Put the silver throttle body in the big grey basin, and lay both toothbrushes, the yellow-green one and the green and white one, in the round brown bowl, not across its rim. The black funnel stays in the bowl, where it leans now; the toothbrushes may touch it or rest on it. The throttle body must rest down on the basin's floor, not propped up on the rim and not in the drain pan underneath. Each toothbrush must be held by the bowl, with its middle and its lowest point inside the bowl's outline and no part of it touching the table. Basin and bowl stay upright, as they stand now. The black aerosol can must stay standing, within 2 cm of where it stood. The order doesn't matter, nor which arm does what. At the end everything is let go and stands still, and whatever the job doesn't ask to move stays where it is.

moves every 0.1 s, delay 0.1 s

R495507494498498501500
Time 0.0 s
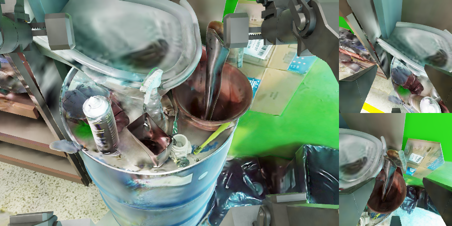C555 R548600379492567574600502509087 L433594370491566575599500512087

R490514489496496501500
R481524479492492502500
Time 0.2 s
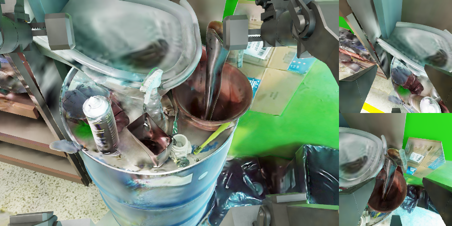C555 R547602378490568573599503510086 L433594370491566575599500512087

R475530473490490503500
R470538466488487505500
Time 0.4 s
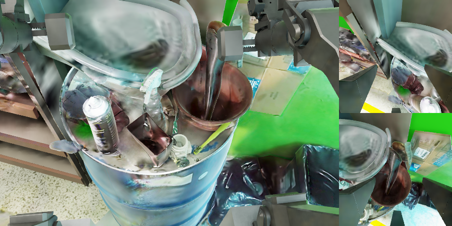C555 R543607373485572568599505516086 L433594370491566575599500512087

R467542463487486505500
R466544462486485505496
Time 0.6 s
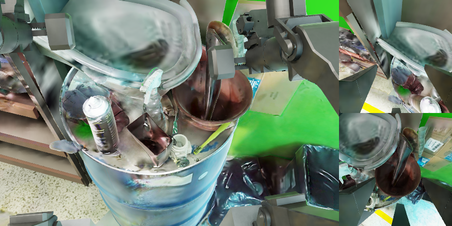C555 R537614366477577560597510524086 L433594370491566575599500512087

R465544462486485504500
R467543463487486505500
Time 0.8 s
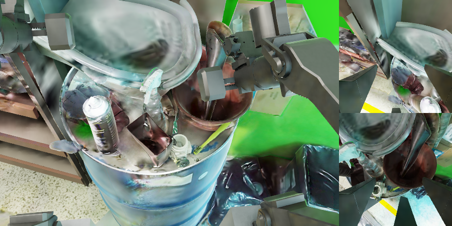C555 R530623358469582549593516533082 L433594370491566575599500512087

R468541463487486505500
R473536468489488504500
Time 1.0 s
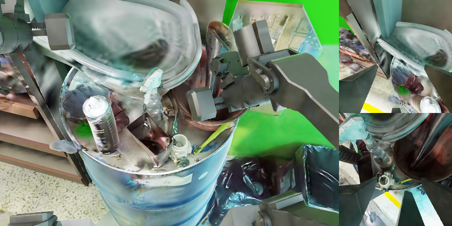C555 R524632350462585538589522540081 L433594370491566575599500512087

R476530473491490503500
R483522480493493502500
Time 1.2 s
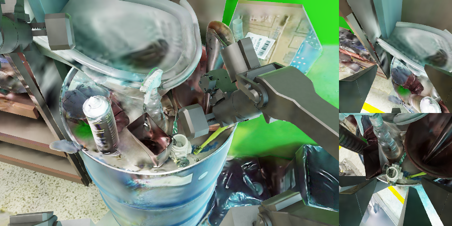C555 R519639343458586528585527545081 L433594370491566575599500512087

R487516485494495502500
R494508493497497501500
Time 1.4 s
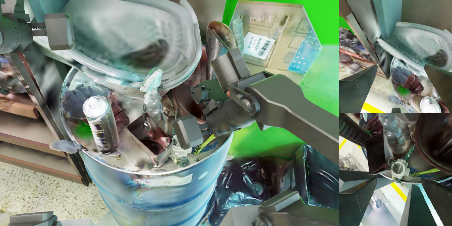C555 R516643339455587522583530547081 L433594370491566575599500512087

R498503498
hold
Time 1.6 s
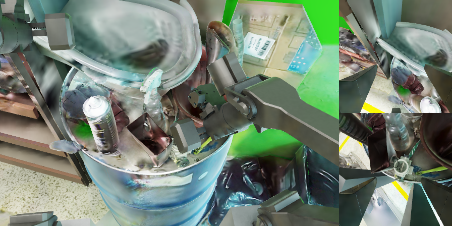C555 R515644338455587520582532548081 L433594370491566575599500512087

hold
hold
